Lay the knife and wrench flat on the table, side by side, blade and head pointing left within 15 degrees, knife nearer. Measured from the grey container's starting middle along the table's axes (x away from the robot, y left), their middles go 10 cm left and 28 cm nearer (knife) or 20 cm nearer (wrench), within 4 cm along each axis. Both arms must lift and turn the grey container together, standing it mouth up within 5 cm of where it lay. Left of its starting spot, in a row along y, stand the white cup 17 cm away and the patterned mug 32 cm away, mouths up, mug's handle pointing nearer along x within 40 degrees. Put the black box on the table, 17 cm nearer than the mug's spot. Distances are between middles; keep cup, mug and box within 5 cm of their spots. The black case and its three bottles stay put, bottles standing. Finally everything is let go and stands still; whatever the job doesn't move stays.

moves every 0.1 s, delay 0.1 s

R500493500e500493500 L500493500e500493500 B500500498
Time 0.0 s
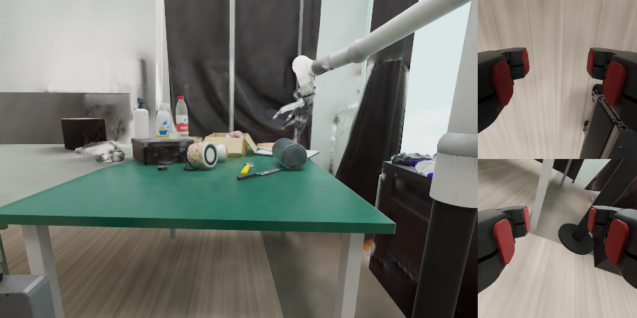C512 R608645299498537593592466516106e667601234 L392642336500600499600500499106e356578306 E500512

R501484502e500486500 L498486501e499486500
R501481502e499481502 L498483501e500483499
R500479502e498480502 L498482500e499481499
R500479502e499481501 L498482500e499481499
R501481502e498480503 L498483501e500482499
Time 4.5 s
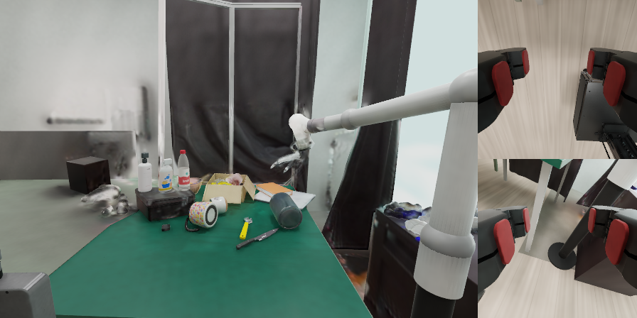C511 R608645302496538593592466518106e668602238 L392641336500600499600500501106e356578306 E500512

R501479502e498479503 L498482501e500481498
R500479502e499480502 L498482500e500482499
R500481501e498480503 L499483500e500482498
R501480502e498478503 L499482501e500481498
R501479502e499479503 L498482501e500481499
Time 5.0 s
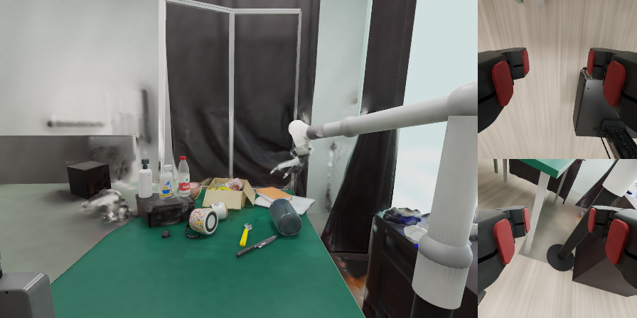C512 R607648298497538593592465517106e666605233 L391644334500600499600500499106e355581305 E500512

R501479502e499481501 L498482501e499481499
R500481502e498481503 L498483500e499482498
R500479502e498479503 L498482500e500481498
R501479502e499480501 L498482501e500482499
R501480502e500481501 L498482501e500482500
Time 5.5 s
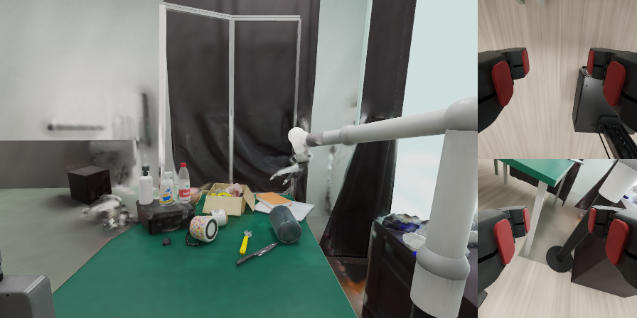C511 R607650296498538593593466516106e666607231 L392646335500600499600500499106e355583306 E500512

R501481502e499481502 L498483501e499482499
R501485502e499486502 L498488501e499487499
R500492502e499495501 L498495500e499494499
R500497502e500499500 L498499500e499499499
R501497502e500499500 Le500499500
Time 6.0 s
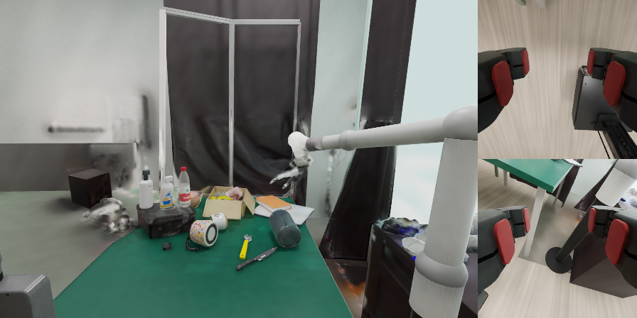C511 R606648299498537593592466516106e665604235 L390644336500600499600500499106e354581307 E500512

R501497501e500499501 Le500499500
R501497501e500499501 Le499499499
R500498501
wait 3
R500493500e500492500 L500493500e500493500
R500486500e500486500 L500486500e500486500
R500483500e499481502 L500483500e500483499
R500481500e499479502 L500481500e501481499
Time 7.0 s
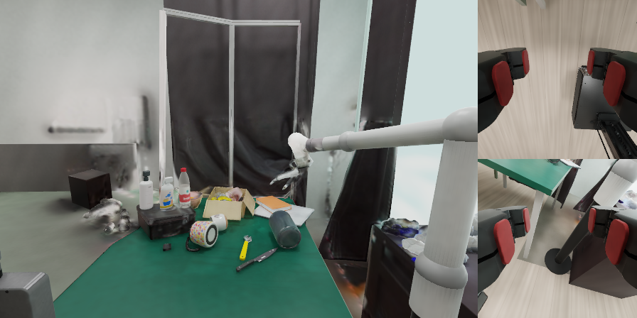C511 R606645299498537593593465516106e666603234 L390642336500600499600500499106e354579307 E500512

R500482500e499481501 L500482500e500482500
R500483500e498481503 L500483500e500483499
R500482500e498479503 L500482500e501481499
R500482500e499480501 L500482500e500481500
R500482500e500482500 L500482500e500482500
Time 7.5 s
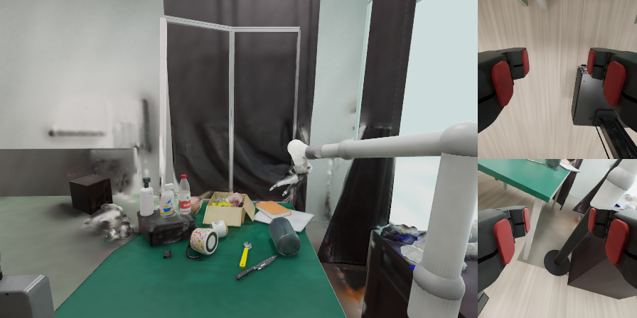C511 R609646302498537593593466516106e668603237 L392643339499600499600501500106e356580310 E500512

R500483500e499481502 L500482500e501483500
R500481500e499480502 L500481500e501481499
R500482500e500481501 L500482500e500481500
R500483500e499481502 L500483500e500483499
R500482500e498479502 L500482500e501481499
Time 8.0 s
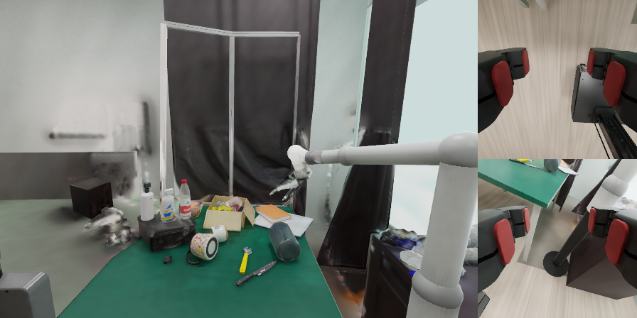C510 R608641297498537593593465516106e667599231 L392638334500600499600500499106e356575305 E500512

R500482500e499481501 L500482500e500482500
R500483500e498480503 L500483500e501482499
R500481500e498479503 L500482500e501481499
R500482500e499480502 L500482500e501482500
R500482500e500481500 L500481500e500481500
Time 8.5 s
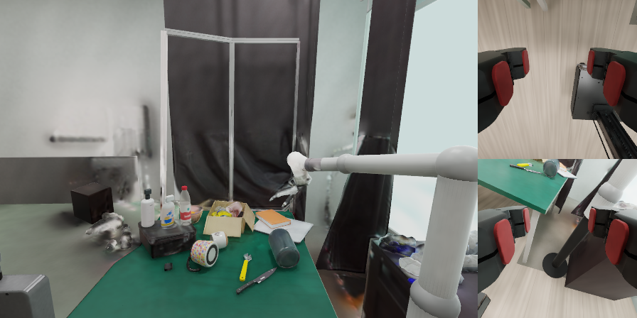C512 R607648298497537593592466516106e667606233 L391645334499600499600501500106e355582304 E500512

R500483500e499481502 L500482500e500482499
R500489500e499487502 L500489500e501488499
R500496500e500495501 L500497500e500496500
Re500499500 Le500500500
Re500499500 Le500500500
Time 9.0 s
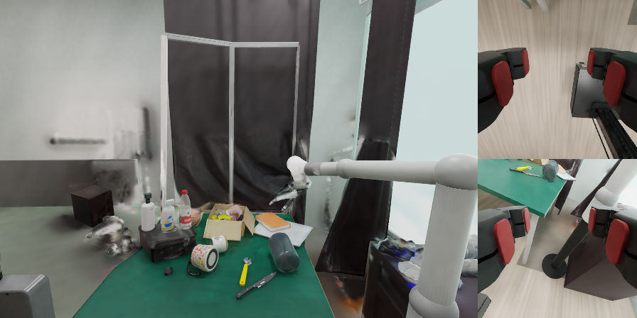C511 R606647296498537593592465516106e665604232 L389644334499600499600501500106e353581304 E500515

Re500500501 Le500499500
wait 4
E485682
E485682
E494639
E499569
E499517
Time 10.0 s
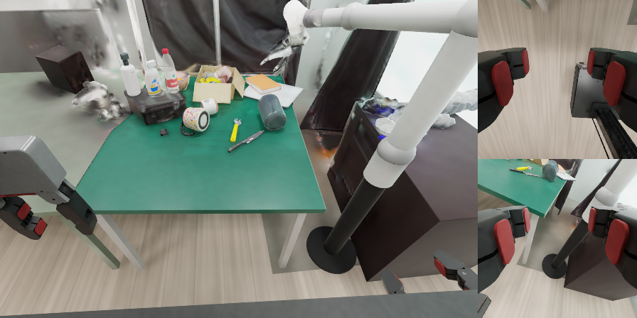C545 R605638297492537593591466521106e668596236 L387635322500600499600500506106e353572290 E497545

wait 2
B505501500
B510503501
B514504501
B518506500
B519506500
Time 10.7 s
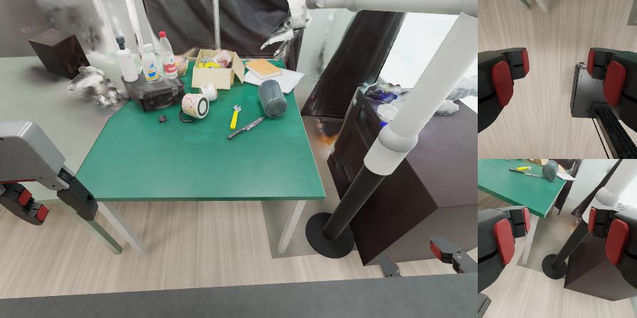C548 R603640300492537593591466521106e666597239 L385637325500600499600500506106e351574293 E497548

B519507500
B519507500
B519507501
B519507501
B519507500
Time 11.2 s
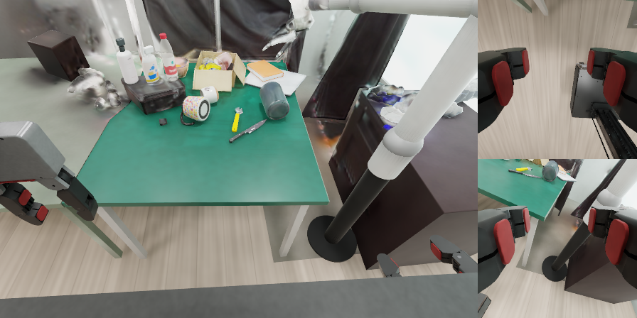C548 R604637299492537593591466521106e667594237 L386634323500600499600500506106e352570292 E497548

B519507500
B519507500
B519507501
B519507500
B519506500
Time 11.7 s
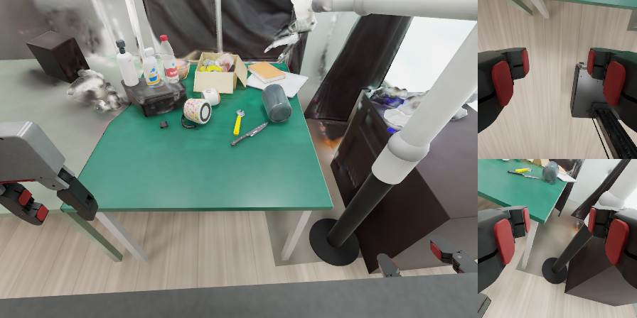C548 R601637296493537593592466520106e663594234 L384634323500600499600500505106e349570292 E497548

B519506501
B519506501
B520507500
B520507500
B520507500
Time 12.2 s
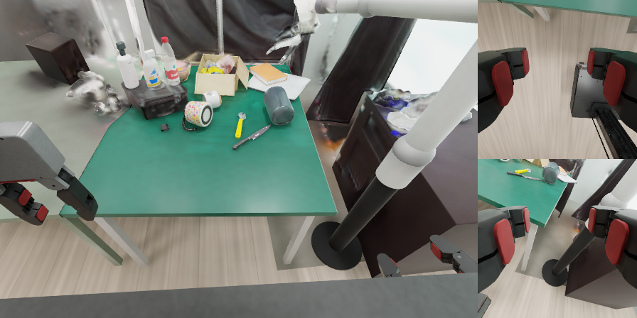C547 R610638302490537592591466523106e674595242 L392635321500600499600500508106e358571289 E497548

B519507501
B519507501
B519507501
B519507500
B519507500
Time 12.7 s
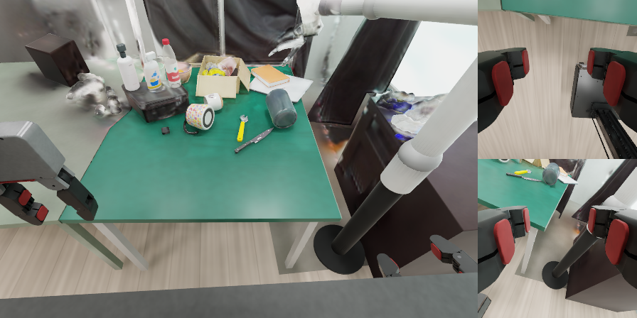C548 R604638300493537593592466521106e666595238 L386635326500600499600500505106e352571294 E497548

B519507500
B519507501
B519506501
B519506500
B519506500
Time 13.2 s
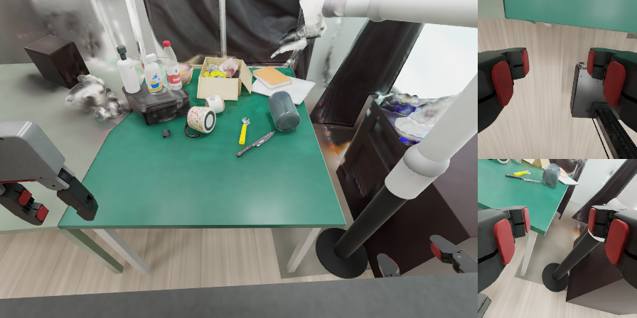C548 R605639303493537593591466521106e667597241 L387636328500600499600500505106e352573296 E497548

B519507500
B519507501
B519507501
B520507500
B520507500
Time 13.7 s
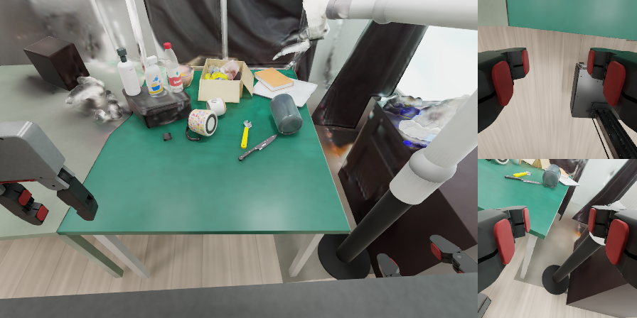C548 R601639300493537593592466521106e663596239 L383636326500600499600500505106e349572295 E497548

B520507500
B519507501
B519507501
B519507500
B519507500
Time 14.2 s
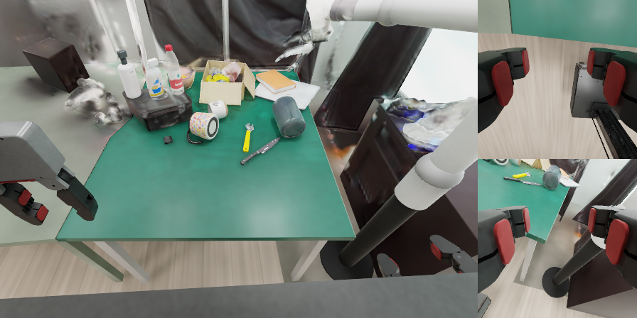C548 R605641297493537593592466520106e667598235 L387638324500600499600500505106e353575292 E497548

B519507500
B519506501
B519506501
B519506500
B519507500
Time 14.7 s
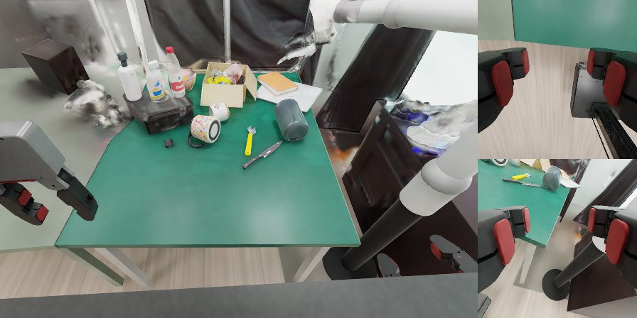C548 R605640300493537593592466521106e667597238 L387637326500600499600500505106e352573295 E497548

B519507500
B519507501
B519507501
B519507500
B519507500
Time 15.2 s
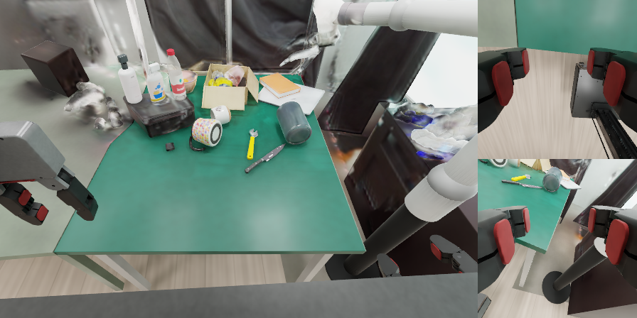C548 R604639298493537593592466520106e666596236 L386636324500600499600500505106e352572293 E497548

B519507500
B519507501
B519506501
B519506501
B520506500
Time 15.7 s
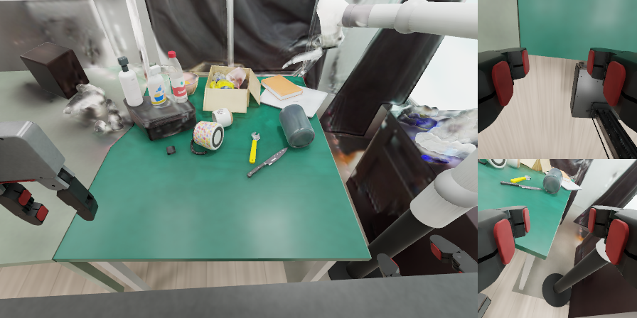C548 R599639297493537593592466521106e661596235 L381636322500600499600500505106e346572291 E497548

B520507500
B520507500
B519507500
B519507500
B519507501
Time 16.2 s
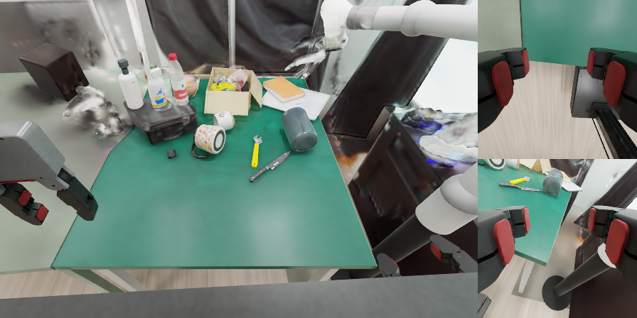C548 R604639299492537593591466521106e666596238 L386636324500600499600500506106e351572292 E497548

B519507501
B519507500
B519507500
B519507500
B519507501
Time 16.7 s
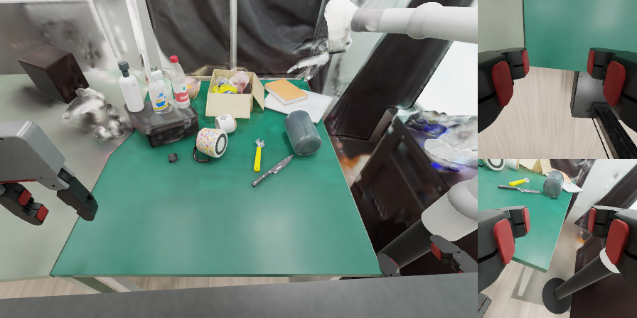C548 R605639300493537593592466521106e667597239 L387636326500600499600500505106e352573295 E497548

B519507501
B519506500
B519506500
B519506501
B519507501
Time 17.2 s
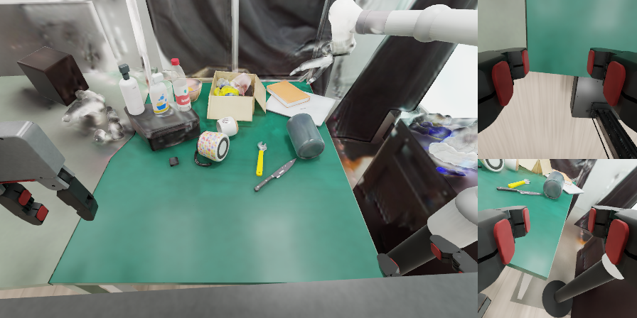C548 R606638301493537593592466521106e668595239 L388635326500600499600500505106e354572295 E497548

B519507500
B519507500
B520507500
B520507501
B520507501
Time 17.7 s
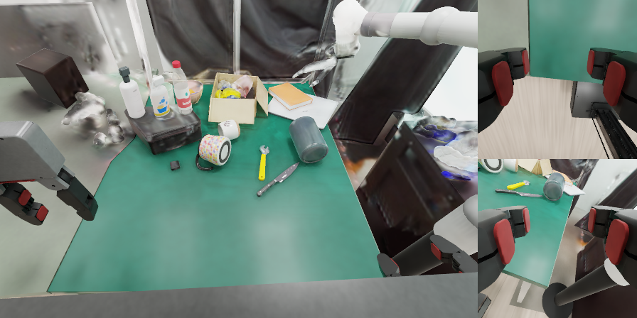C548 R604641299492537593591466521106e667598238 L386638324500600499600500506106e352574292 E497548

B519507501
B519507500
B519507500
B519506501
B519506501
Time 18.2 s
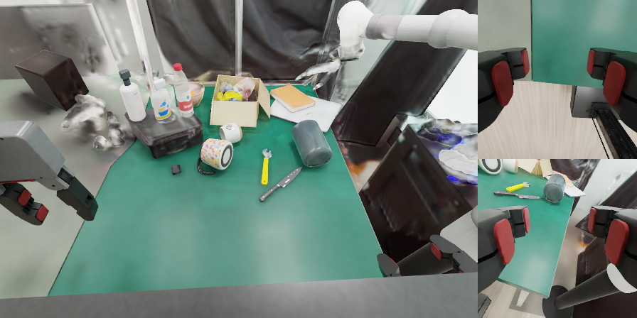C548 R605637299492537593591466521106e668594238 L387634324500600499600500506106e353571292 E497548

B519506500
B519507500
B519507500
B519507501
B519507501
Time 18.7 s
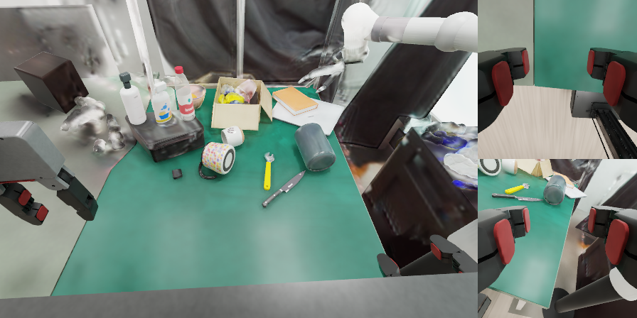C548 R603635298491537593591466522106e666593238 L384632320500600499600500507106e350569288 E497548

B519507500
B519507500
B519507500
B520507500
B520507501
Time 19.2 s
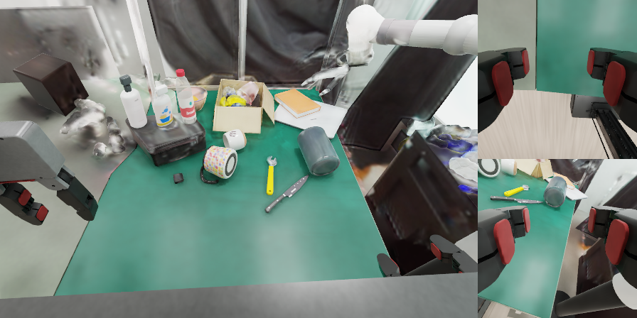C548 R608638296494537593592466520106e670596234 L390635323500600499600500504106e355572292 E497548

B520507501
B519506500
B519506500
B519506501
B519507501
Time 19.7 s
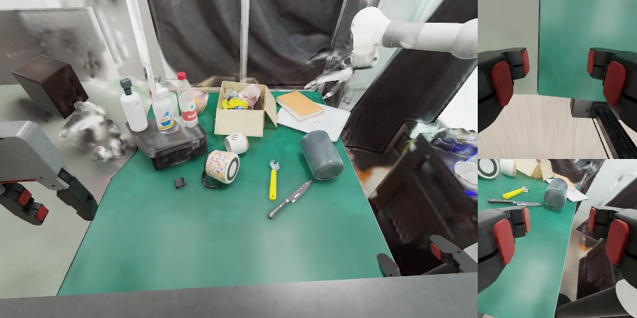C548 R600640304493537593592466521106e662597242 L382637329500600499600500505106e347573298 E497548

B519507500
B519507500
B519507500
B519507501
B519507501
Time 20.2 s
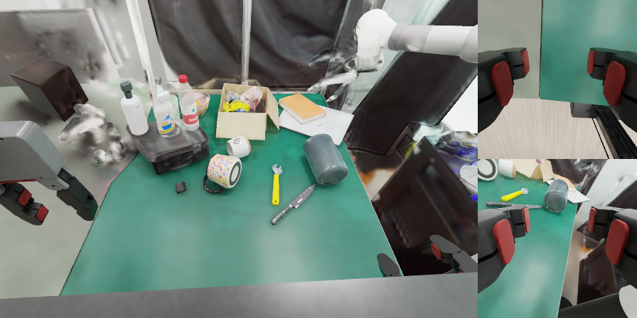C548 R604635298492537593591466521106e667592236 L386632322500600499600500506106e351568290 E497548

B519507500
B519507501
B519507500
B519506500
B519506501
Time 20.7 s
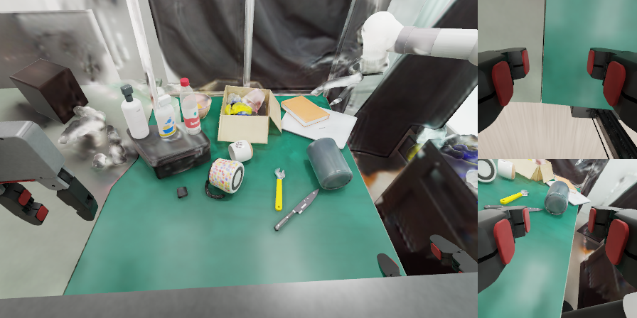C548 R605641299492537593591466521106e668598238 L387638324500600499600500506106e353575292 E497548

B520506501
B520507500
B520507500
B519507501
B519507501
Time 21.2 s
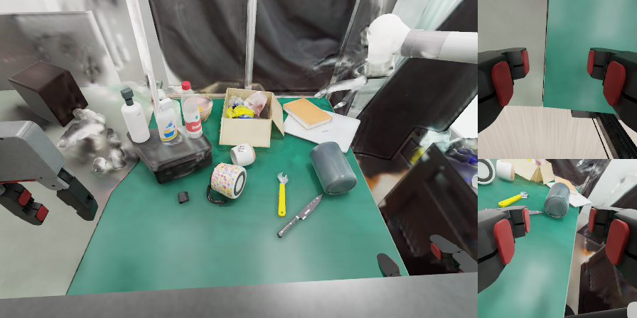C548 R603640299494537593592466520106e665597237 L386637327500600499600500504106e351573296 E497548

B519507500
B519507500
B519507500
B519507500
B519507501
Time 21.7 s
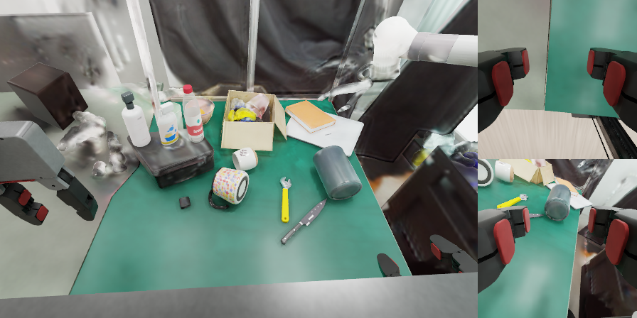C548 R602640299492537593591466521106e664597238 L384637324500600499600500506106e349574292 E497548

B519507501
B519506501
B519506500
B519506500
B519507500
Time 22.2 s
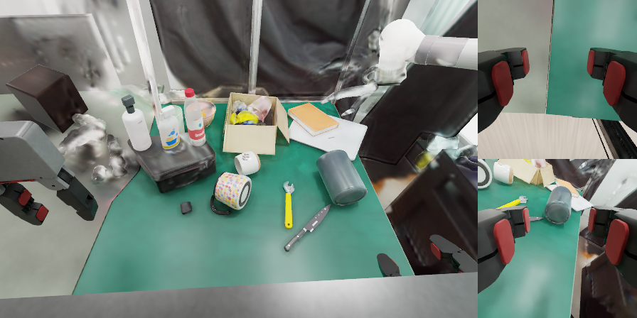C548 R607640304493537593592466521106e670598243 L389637329500600499600500505106e355574298 E497548

B519507500
B520507501
B520507501
B520507500
B519507500
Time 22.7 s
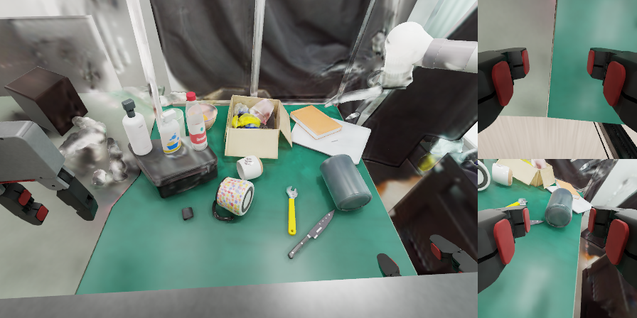C548 R600637296493537593592466521106e662595235 L382634322500600499600500505106e347571290 E497548

B519507500
B519507501
B519507501
B519507500
B519506500
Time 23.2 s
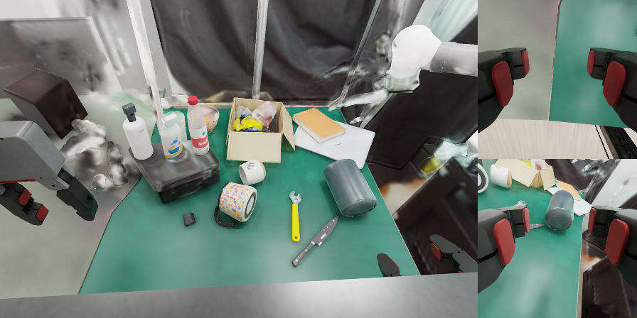C548 R602638299493537593592466521106e665595238 L385635325500600499600500505106e350571293 E497548

B519506501
B519506501
B515505500
B510504500
B505503500
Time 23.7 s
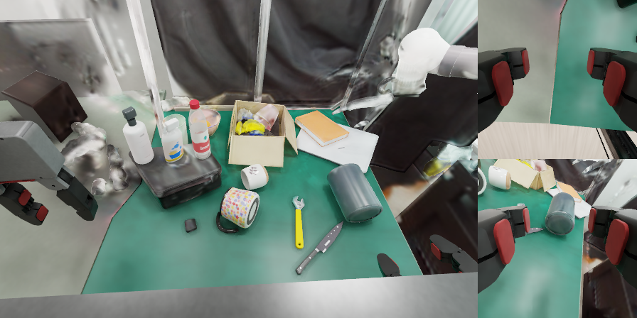C547 R604638302493537593591466521106e666595240 L386635327500600499600500505106e352571295 E497548

hold
hold
hold
R500504504501503501500
R500509508502506502500
R496521517503513505500
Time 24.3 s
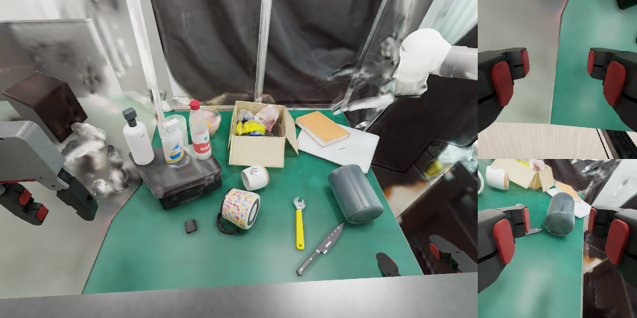C547 R604639302495536593592466518106e663599239 L386635326500600499600500505106e352571295 E497548

R493531525505519508500
R488536526505521510500
R485536525505522511500
R478535521503522512500e427543493
R473533518502521512500e423535495
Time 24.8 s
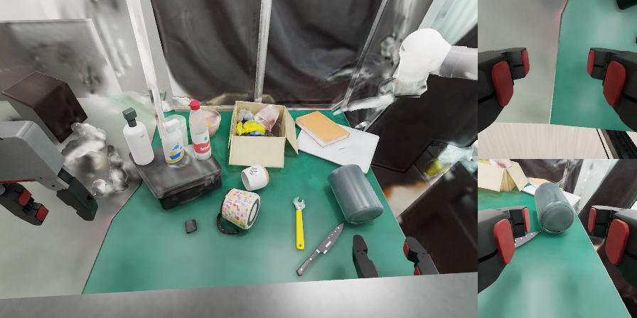C547 R599655314523529593597481482106e638620232 L386635326500600499600500505106e352571295 E497548

R464529511500519512500
R459527504499518512500
R452522495496514511500
R448518487493511510500
R453517484492508508500
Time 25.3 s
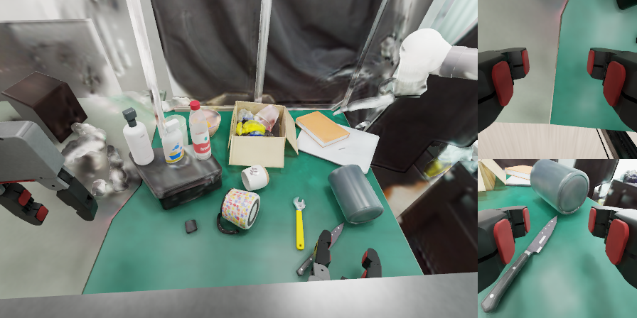C547 R579669317544538581588498453106e599630228 L386635326500600499600500505106e352571295 E497548

R460517484492505506500
R477516491495502503500
R491514498
R499508500
hold
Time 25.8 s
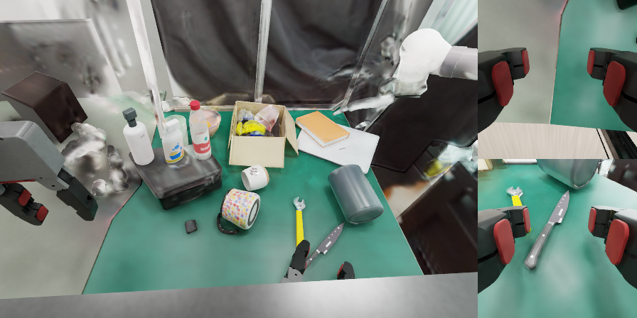C547 R565677312546548575585500448106e582628225 L386635326500600499600500506106e352571295 E497548

hold
hold
R500501499
R500502498499501501500
R500504497
R501506496
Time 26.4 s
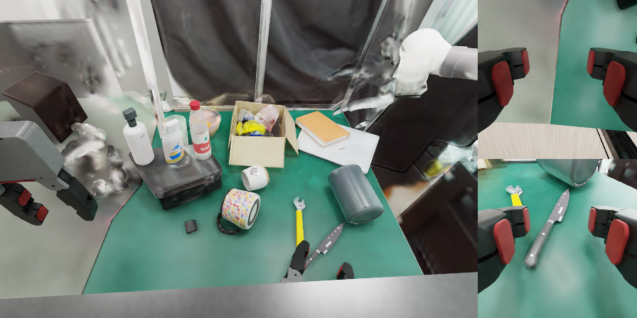C547 R565678312546549574585500447106e582627225 L386635326500600499600500506106e352571295 E497548

R501506496500501500500
R501505496
R500503497500501500500
R500502499
hold
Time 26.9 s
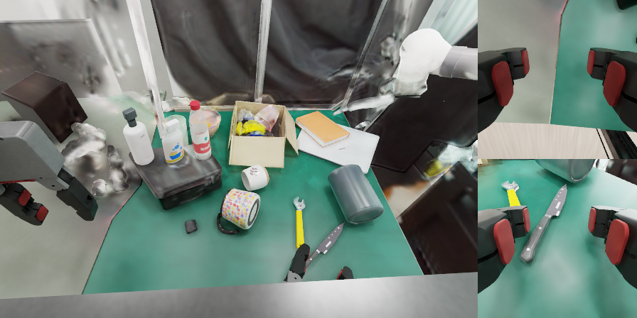C547 R566680310547549573584500446106e581627224 L386635326500600499600500506106e352571295 E497548

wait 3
R500501500
R500502500
R500502500
R500502499
R500502500
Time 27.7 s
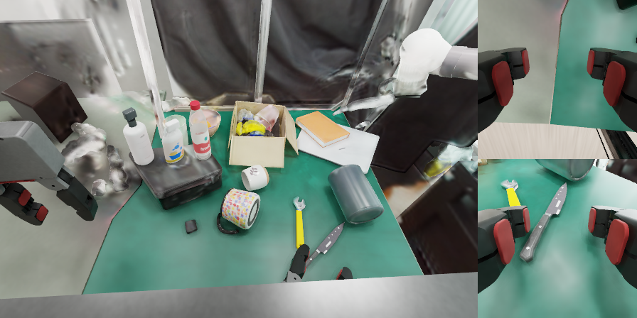C547 R566681310547549573584500446106e581627225 L386635326500600499600500506106e352571295 E497548

hold
R500502500
R500502500
R500502500
R500502500
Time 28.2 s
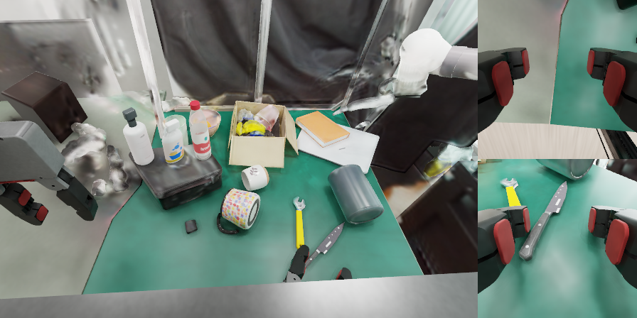C547 R565682310547549573584500446106e581627224 L386635326500600499600500506106e352571295 E497548

R500503500
hold
R500501499
R500501500
R500502500
